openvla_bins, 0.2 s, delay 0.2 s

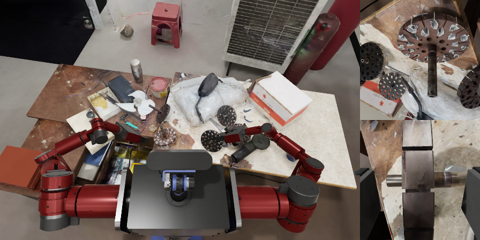R 240 100 1281, -77 20 60, 53 -31 79, 51. L -213 95 1206, 63 29 72, -62 -36 69, 77. Camera 1255, 1 -52 -85

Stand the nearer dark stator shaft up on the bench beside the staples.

126 128 129 128 127 127 34 128 128 128 128 128 128 255
